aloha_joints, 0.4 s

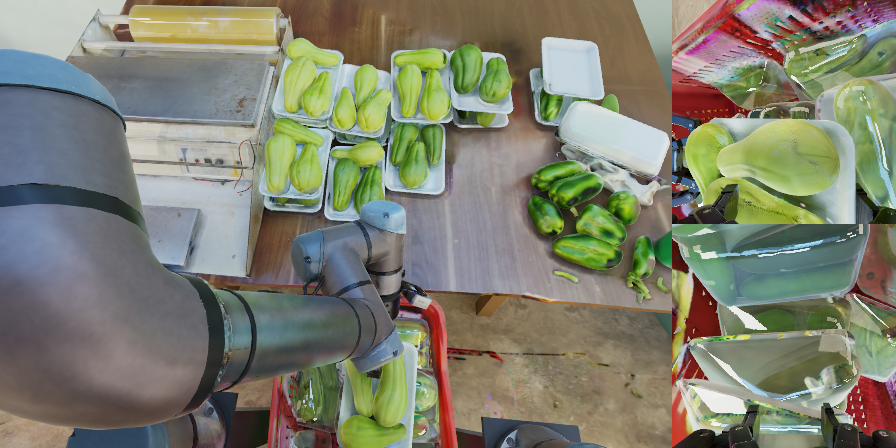R joints 189 -64 145 -150 -132 111, 2 -29 -63, 71 -16 -69, 11 99 -11, 53. L joints 29 -67 128 -130 -125 44, 164 -36 -24, -65 -4 -76, 76 -15 -63, 87. Camera 74 2 752, 44 8 -89, 9 -100 -5
[0.504, -1.168, 2.225, -2.271, -2.187, 0.767, 1.00, 3.295, -1.112, 2.527, -2.627, -2.304, 1.945, 0.60]

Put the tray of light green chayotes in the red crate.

[0.504, -1.173, 2.223, -2.269, -2.181, 0.769, 1.00, 3.305, -1.111, 2.523, -2.619, -2.299, 1.957, 0.60]
